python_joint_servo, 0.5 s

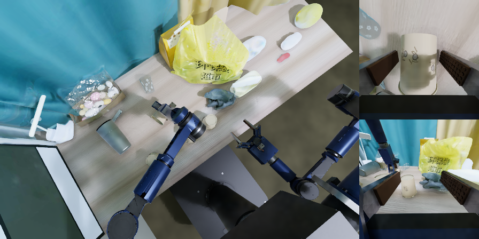R joints -89 70 -116 -86 96 101, 279 -212 132, 99 12 -10, 13 -99 0, 74. L joints 4 107 -37 -72 69 -3, 539 7 26, 33 7 -94, -89 -30 -34, 74. Camera 324 61 976, 14 -10 -98, -58 -81 0
right.servo_j([-1.555, 1.230, -2.032, -1.505, 1.682, 1.757])
right.gripper.move(0.074)
left.servo_j([0.077, 1.865, -0.649, -1.257, 1.201, -0.051])
left.gripper.move(0.074)

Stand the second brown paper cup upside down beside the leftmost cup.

right.gripper.move(0.075)
left.servo_j([0.077, 1.865, -0.657, -1.255, 1.200, -0.049])
left.gripper.move(0.058)
